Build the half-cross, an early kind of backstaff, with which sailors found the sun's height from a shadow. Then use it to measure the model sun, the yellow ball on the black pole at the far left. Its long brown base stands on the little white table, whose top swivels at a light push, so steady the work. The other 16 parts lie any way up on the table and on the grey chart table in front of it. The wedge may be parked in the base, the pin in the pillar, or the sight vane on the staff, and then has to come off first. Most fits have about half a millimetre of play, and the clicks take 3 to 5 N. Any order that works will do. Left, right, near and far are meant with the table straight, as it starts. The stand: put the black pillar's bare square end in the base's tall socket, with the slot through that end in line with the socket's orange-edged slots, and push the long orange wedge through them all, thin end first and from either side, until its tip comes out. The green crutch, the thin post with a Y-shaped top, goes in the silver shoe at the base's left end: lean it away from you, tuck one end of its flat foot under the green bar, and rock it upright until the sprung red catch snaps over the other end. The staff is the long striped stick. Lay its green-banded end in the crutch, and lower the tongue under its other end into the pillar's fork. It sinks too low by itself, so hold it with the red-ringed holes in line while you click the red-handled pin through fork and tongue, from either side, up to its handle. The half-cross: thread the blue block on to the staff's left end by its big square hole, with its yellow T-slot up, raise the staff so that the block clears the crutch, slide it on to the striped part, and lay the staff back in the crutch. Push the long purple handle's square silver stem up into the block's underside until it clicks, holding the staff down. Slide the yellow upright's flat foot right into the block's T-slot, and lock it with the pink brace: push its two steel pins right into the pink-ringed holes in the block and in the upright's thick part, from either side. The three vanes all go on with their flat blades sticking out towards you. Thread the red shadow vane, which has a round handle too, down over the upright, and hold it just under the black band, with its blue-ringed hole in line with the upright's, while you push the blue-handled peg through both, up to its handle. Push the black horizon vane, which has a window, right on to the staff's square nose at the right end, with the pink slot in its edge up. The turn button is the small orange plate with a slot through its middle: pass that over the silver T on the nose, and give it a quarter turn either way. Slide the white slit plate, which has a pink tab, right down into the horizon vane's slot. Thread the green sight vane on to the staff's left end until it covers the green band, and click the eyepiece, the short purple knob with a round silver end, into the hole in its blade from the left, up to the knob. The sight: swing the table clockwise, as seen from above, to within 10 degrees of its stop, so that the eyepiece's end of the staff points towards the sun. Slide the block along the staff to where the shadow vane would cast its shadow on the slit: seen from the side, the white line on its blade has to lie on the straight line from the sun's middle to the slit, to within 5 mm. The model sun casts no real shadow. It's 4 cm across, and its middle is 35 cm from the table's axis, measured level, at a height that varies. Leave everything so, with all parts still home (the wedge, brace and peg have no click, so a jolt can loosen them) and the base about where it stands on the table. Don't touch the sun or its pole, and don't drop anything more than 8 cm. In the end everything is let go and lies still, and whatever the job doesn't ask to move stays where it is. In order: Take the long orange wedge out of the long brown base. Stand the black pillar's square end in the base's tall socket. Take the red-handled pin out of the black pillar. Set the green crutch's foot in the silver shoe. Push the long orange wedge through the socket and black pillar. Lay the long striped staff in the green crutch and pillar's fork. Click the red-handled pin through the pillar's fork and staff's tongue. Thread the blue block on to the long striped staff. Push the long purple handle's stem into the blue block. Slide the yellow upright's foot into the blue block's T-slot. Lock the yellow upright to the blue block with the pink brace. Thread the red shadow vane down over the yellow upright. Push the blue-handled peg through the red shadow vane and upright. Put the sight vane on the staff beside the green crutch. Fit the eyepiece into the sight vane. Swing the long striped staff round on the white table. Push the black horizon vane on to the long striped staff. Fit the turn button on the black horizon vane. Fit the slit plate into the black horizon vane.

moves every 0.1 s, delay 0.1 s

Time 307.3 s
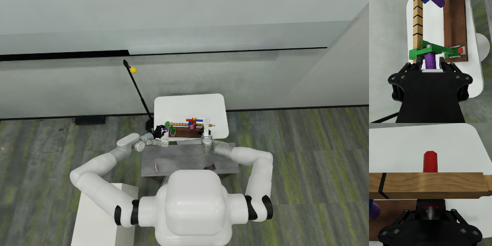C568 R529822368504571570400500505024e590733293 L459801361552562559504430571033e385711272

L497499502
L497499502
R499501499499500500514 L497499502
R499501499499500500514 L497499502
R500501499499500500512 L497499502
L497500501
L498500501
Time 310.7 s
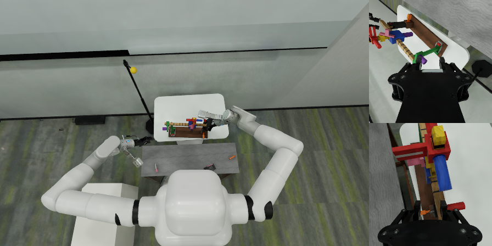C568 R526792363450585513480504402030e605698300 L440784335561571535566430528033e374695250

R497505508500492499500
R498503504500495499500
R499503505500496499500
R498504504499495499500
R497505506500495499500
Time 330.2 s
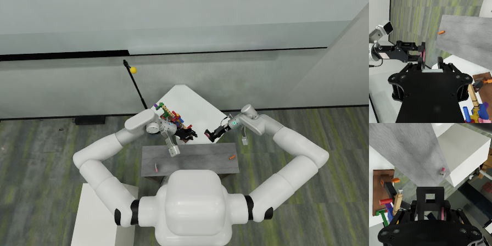C568 R533766334433571478533555576040e617684288 L510748329574567494566429523027e395698289

R498524499 L518526512496503499500
R499518498 L513525510497502499500
R500514499500499499490 L509522509
R501511499 L507518506498501500500
R500508499 L507515504
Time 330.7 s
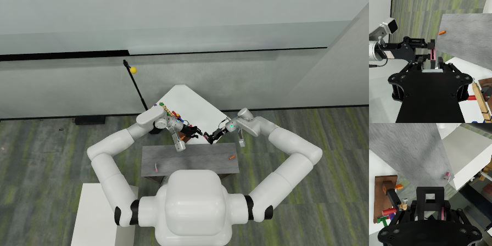C568 R532774334434571477533555576040e615687290 L517758335575566489566429523027e404703295

R501506499 L505511502
R501503500 L503509501499501500500
L503509501
L503510501498501500500
L503509500
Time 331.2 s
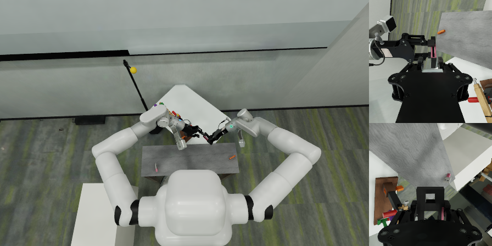C568 R532775334434571477533555576040e615688291 L518762337575565487566429523027e407705297

L502509501
L502509501e505509500
L502507500e503508499
L502503499
L501501498
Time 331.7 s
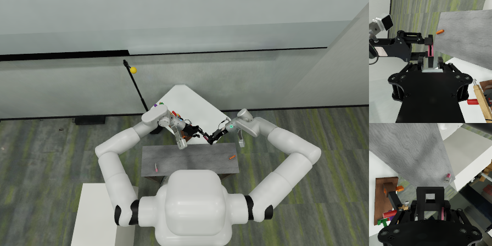C568 R532776334434572477533555576040e615688291 L519764338574565486566429524027e409708297

L501501498
L501501498
L501501498
L501501498
L501501498
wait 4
L505506499501500499500
L509510499
L510511498
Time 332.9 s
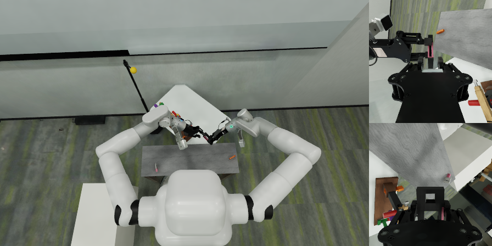C568 R532776334434571477533555576040e615688291 L521766337575565487566428523027e410709298

L506507500
L505506500
L505506500501500500500
L505506499
L504505499
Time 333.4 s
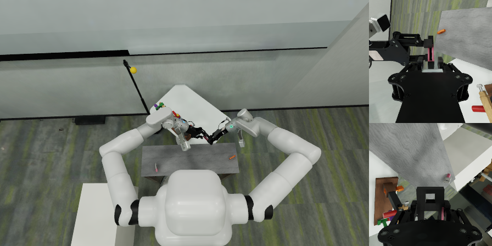C568 R532776334434571477533555576040e615688291 L524769337575565487566428522027e412711298

L505505499
L505506499
L503505499
L501503500499499500473
L500502501499499500473
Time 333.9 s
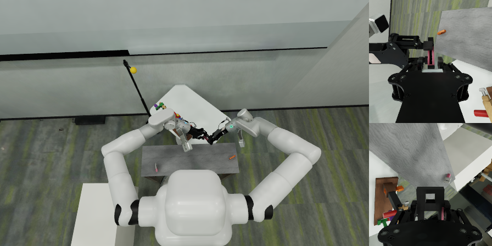C568 R532776334434571477533555576040e615688291 L526771336575565487566428522016e414712299

L499501500500500500485
L500501500500500499489
L500501500500500500489
L499500500500500500489
hold
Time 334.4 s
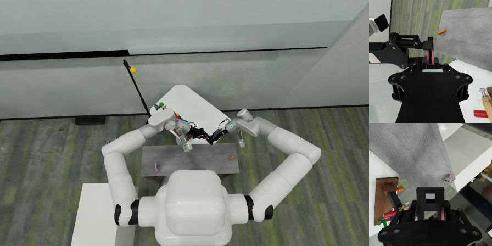C568 R533776334434572477533555576040e615688291 L526771336575564487565428522012e414712298

hold
hold
hold
R500500500500500500515
R500500500500500500515
R500500500500500500513
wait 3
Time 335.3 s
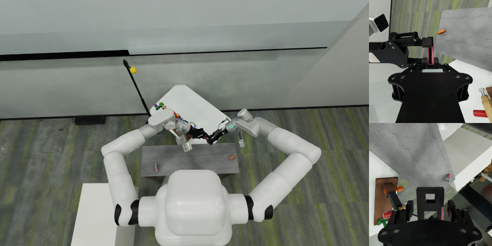C568 R533776334434572477533555576053e615687290 L526771336575565487566428522012e414712298

hold
R510489503 L501500500
R519479507 L501501499
R519481509
R512477508501501499476
R507470505500500500476
R505463506501500500484
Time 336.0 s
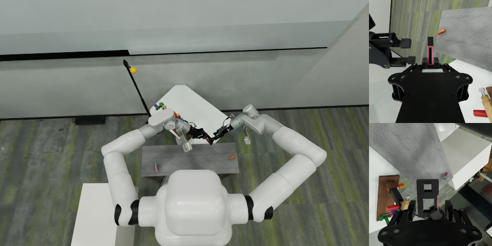C568 R538764336434571476533556576032e617684288 L526771336575565488566428522012e413712298

R504475505
R501479505501502506500 L488504491
R500479504499503511500 L476507483
R501484505499503510500 L477507485
R501491504499504509500 L480507483
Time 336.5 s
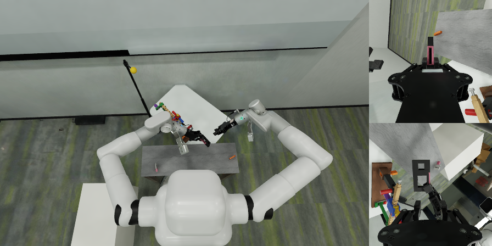C568 R539752338426564478528559575030e619682285 L519773332575565488566428522012e407712294

R500493502499504511500 L476509481
R501493502498504512500 L471513479
R500493503498506514500 L473514479496495498490
R498492504498507516500 L474516479492490496490
R500497501498505510500 L482512486494493498490
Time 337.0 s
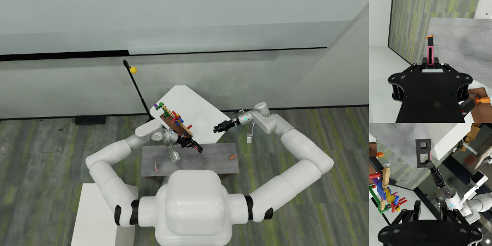C568 R537747340411543483519567572030e622686282 L506779323578562490561427530012e396713284

R500498501497505510500 L485512487494491498490
R497493503497507515500 L484513488492487496490
R497495503496509517500 L480519484489485496490
R497497503495509516500 L483519486489485495490
R497498502494509516500 L486519487489485495490
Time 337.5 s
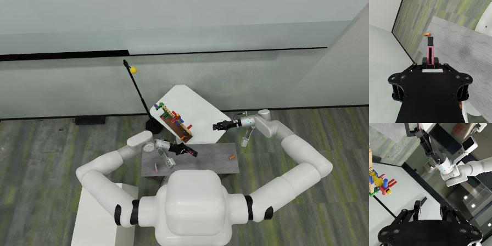C568 R535743342402519493510574566030e623691279 L498786317583555500547429553012e388715272

R496498502494510516500 L487520489489485496490
R495499502494511515500 L490519491489485496490
R494500502493511514500 L491519493490485496490
R494501502493510514500 L493519494490486495490
R493501502493510514500e501518493 L494518495489486495490
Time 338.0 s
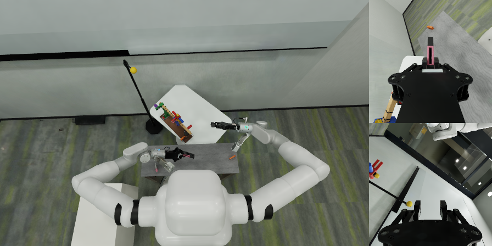C568 R532740345401491512500582557030e624697277 L494794313587548513523437574012e385718264

R492502501492511514500e501518493 L495518499489485496490
R492503501490512514500 L497517500490485496490
R492505500490511512500 L500516502490485496490
R491503501490511512500 L502514503489485496490
R490504501489511512500 L503512505490485496490e504513491
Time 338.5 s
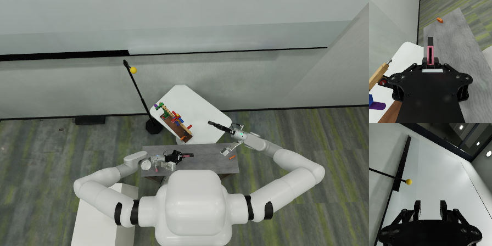C568 R528739347411471536490588546030e624704275 L494802315584545529496452588012e386722261

R489505501489510512500 L503510507490485495490e505514491
R489505501489510511500 L505507509490485495490
R489505501488511511500 L506506511491485495490
R489505501488510510500e497517496 L508503511491486495490
R489506500489508509500e496516496 L507502510492488496490
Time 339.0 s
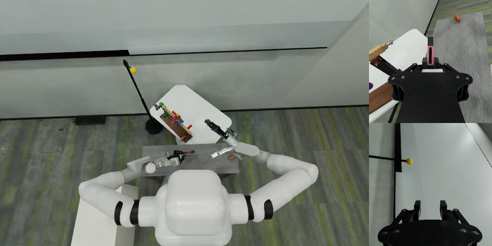C568 R524740350427465559480593531030e623710275 L496806319579545543468470590012e388728258

R493505500492506507500 L506499509494491497490
R494505498493504504500 L505498507496493498490
R495503500494504503500 L504497507497494498490
R495502500495504504500 L505497507496495497490
R495503500495504504500 L504497508496494498490
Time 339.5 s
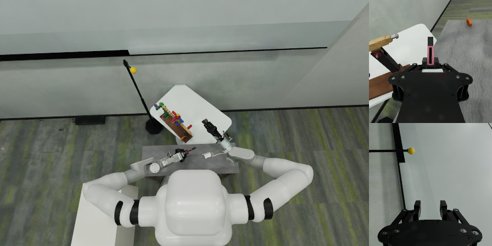C568 R522742351437467570474594522030e621714274 L499805322575545549455480587012e390731258

R495503500495504504500 L504497508497494498490
R496502500496502502500 L504497505498496498490
R497501499 L501499502
hold
hold
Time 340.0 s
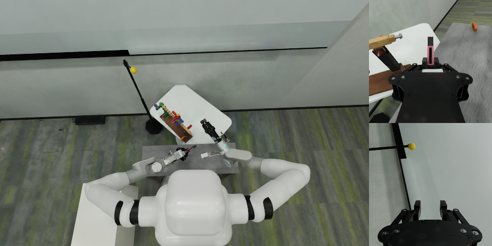C568 R520742351440468573472594518030e620717275 L500805324572546551450483585012e392732258

L500499502
L500499502
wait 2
R498504502494505504500 L504495509496494498490
R494507504488509507500 L508492517491488496490
R487507501485508509500 L513485520491486495490
R487506501485508509500 L513483521492486495490
R487507501485508508500 L505486521495492497490
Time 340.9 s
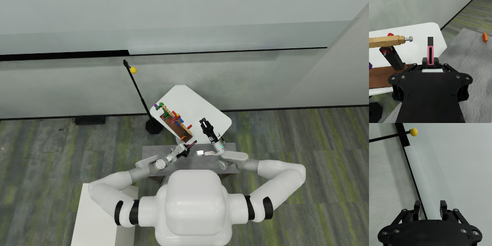C568 R519746353454479586464593504030e617721276 L503801332564549559434497575012e394735259

R486508501484508508500 L495491521498497499490
R486507501484507508500 L492495515
R486507501484507508500 L496498507
R488508502484506507500
R487508501483506507500
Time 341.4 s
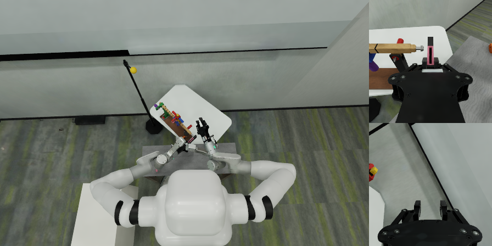C568 R514751355469502595453586483030e611729277 L502798337563549560432499573012e395735261

R488508502483506507500
R486507502483505508500
R488508502483505507500
R488508502483505507500
R488510502483504507500
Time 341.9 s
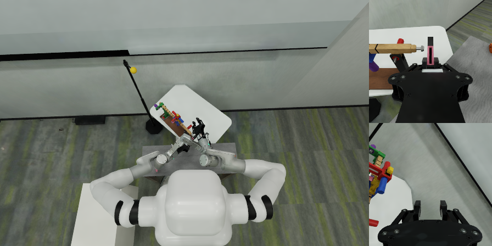C568 R510756357478530593441572463030e602737279 L502798337563549560432499573012e395735261

R489510503483504506500
R490511504482504506500
R489510504482503507500
R490511504482503506500e484502512
R491511504482503506500e485498514
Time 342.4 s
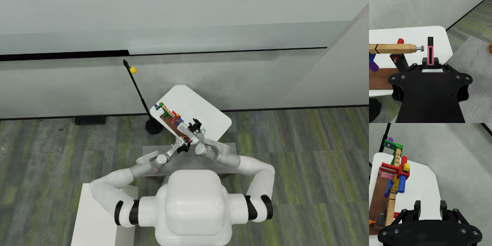C568 R505764357478558578432549445030e593742281 L502798337563549560432499573012e395735261

R493507508484502506500
R493507508484502506500
R493510507483501505500e496482523
R494508509484501505500e498480523
R495508509484501505500
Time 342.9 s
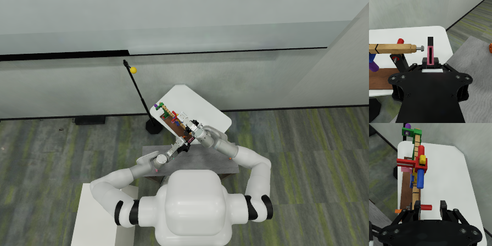C568 R500770358472578556428521434030e589737289 L502798337563549560432499573012e395735261

R495510508483501505500
R492516508485500505500e497481518
R491522510489500504500e497481517
R494528510495500501500
R496527510
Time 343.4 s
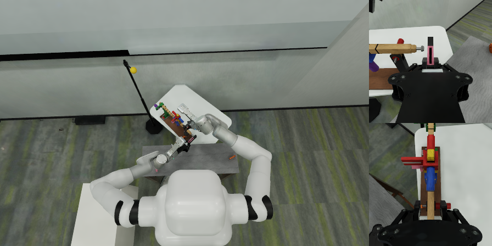C568 R497780361466586537427500432030e588730297 L502798337563549560432499573012e395735261

R493525504
R494520503e498489509
R495517502e500485510
R501509505
R501506504
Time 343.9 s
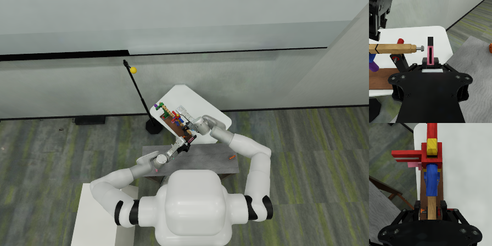C568 R494789362466587537427500432030e586727299 L502798337563549560432499573012e395735261

R499507502
R498509502e499492506
R498509501e499491506
R500507503
R500506503
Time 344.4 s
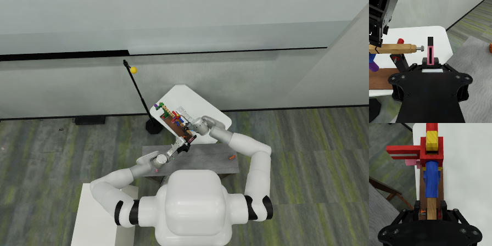C568 R493793363466587537427500432030e586725301 L502798337563549560432499573012e395735261

R499505501
R499503500
R499502500e499496503
R499502500e499496503
hold
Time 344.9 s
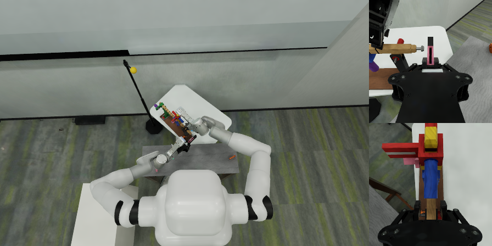C568 R493794363466587537427500432030e585725301 L502798337563549560432499573012e395735261

hold
hold
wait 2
R497507502
R496513504
R496515503
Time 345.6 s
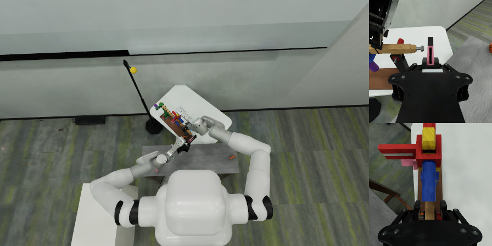C568 R492796365466586537427501432030e584724302 L502798337563549560432499573012e395735261

R497512500
R496510500
R496509501500500499500
R497508501
R497507501
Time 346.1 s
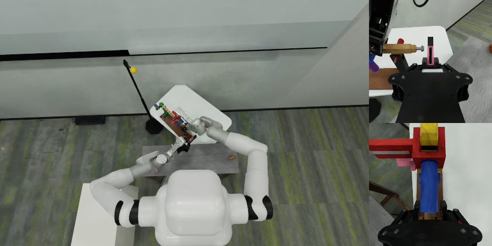C568 R491801366467587538427502432030e581725302 L502798337563549560432499573012e395735261

R498508501
R497508501
R498506500
R499503499500500500470
R499502499500500500470
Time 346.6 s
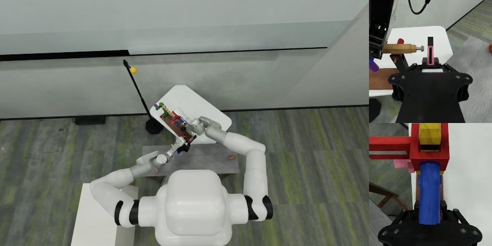C568 R490803367467586538427502432018e579726303 L502798337563549560432499573012e395735261

R500502499500500500482
R500502499500500500484
R500502499500500500484
R501502499499500500484
R501502498
R501502499
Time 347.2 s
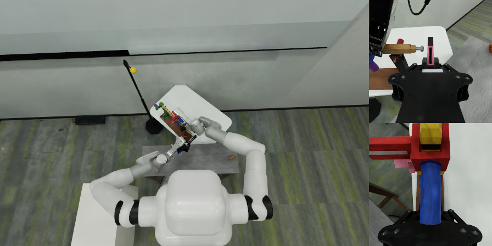C568 R490803367466586538427501432016e579726303 L502798337563549560432499573012e395735261

R501502499
R501502499
R501502499
R501502499
R501502498
R501502498
R501502498 L497500502
R501502498 L495501504500498500490
R501502498 L494500505
R501502498 L496499504
R501502498 L497500503
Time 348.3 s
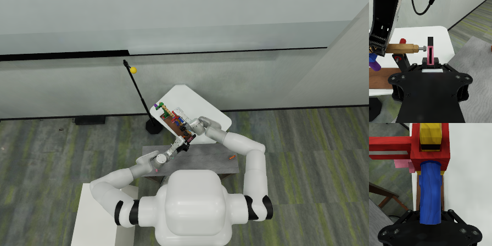C568 R490803367466586538427501432016e579726303 L501798339562549561431499572012e395735261

R501502498 L497500503
R501502498 L496500504
R501502498 L496499504
R501502498 L495500505
R501502499 L495499505
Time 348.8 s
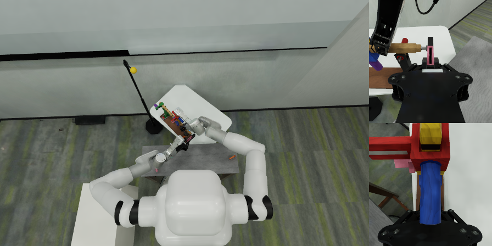C568 R490803367466586538427501432016e579726303 L500799340563550560431500572012e395734261

R501502499 L493499507
R501502499 L492499509
R501502499 L494499507
R501502499 L494499507
R501501499 L494498507
